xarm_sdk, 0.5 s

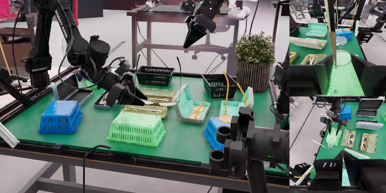R -119 -127 253, -29 46 -84, 94 31 -16, 0. L -231 -16 104, 4 -89 -45, -100 -7 5, 44. Camera -1178 -266 485, 91 23 -35, 25 -97 0
right.set_servo_cartesian([-118.9, -127.3, 252.9, -169.2, -31.7, 102.4])
right.set_gripper_position(0)
left.set_servo_cartesian([-231.0, -15.8, 103.8, 173.8, -63.0, -80.4])
left.set_gripper_position(476)

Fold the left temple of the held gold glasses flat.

right.set_servo_cartesian([-134.6, -114.8, 254.4, -171.4, -27.4, 105.4])
left.set_servo_cartesian([-217.4, -46.9, 111.0, 168.6, -59.0, -67.9])
left.set_gripper_position(0)
